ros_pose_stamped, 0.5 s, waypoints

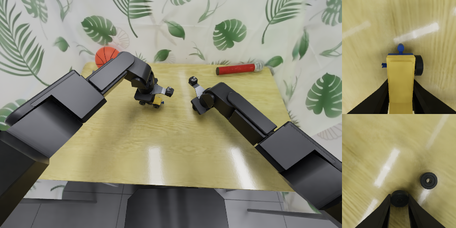R 581 -85 24, 32 24 -92, 59 -81 0, 25. L 601 114 48, 11 -7 -99, -96 24 -12, 30. Base. Camera 218 27 579, 51 0 -86, 0 -100 0
right_pose: {position: {x: 0.5813, y: -0.0853, z: 0.0241}, orientation: {x: -0.931, y: -0.305, z: -0.191, w: 0.065}}
right_gripper: {position: 0.0254}
left_pose: {position: {x: 0.6010, y: 0.1143, z: 0.0484}, orientation: {x: -0.613, y: 0.788, z: -0.061, w: 0.020}}
left_gripper: {position: 0.0302}
base: {forward: 0.0000, left: 0.0000, turn_left: 0.000}

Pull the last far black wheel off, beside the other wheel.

right_pose: {position: {x: 0.5809, y: -0.0853, z: 0.0236}, orientation: {x: -0.931, y: -0.305, z: -0.191, w: 0.065}}
right_gripper: {position: 0.0000}
left_pose: {position: {x: 0.6031, y: 0.1176, z: 0.0271}, orientation: {x: -0.647, y: 0.761, z: -0.032, w: -0.035}}
left_gripper: {position: 0.0000}
base: {forward: -0.0001, left: 0.0002, turn_left: 0.000}
